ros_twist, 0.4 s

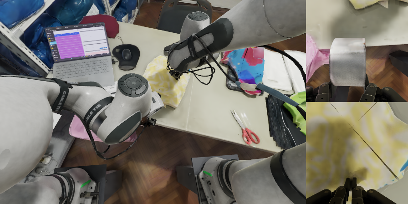R 501 -196 80, -1 0 -100, 45 -89 0, 9. L 239 24 106, 2 1 -100, -38 -93 -1, 50. Camera 71 -3 717, 41 -6 -91, -7 -100 3

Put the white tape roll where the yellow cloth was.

right_twist: {linear: {x: -0.006, y: -0.136, z: 0.000}, angular: {x: 0.00, y: 0.00, z: 0.00}}
right_gripper: {position: 0.000}
left_twist: {linear: {x: 0.141, y: -0.030, z: -0.003}, angular: {x: -0.01, y: 0.00, z: 0.01}}
left_gripper: {position: 0.010}
